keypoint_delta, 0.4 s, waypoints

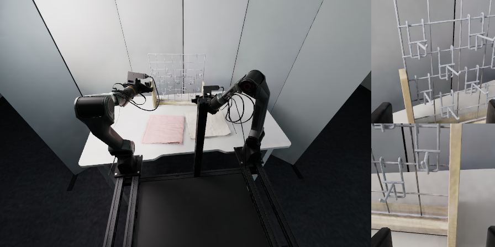R 111 622 878, -9 37 92, 100 1 9, 60. L -228 491 829, 28 19 94, 96 0 -28, 60. Camera 780, 0 70 72, 100 0 0

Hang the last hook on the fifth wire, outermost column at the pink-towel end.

R517430443466482487461477513 L493489483514510484528510496
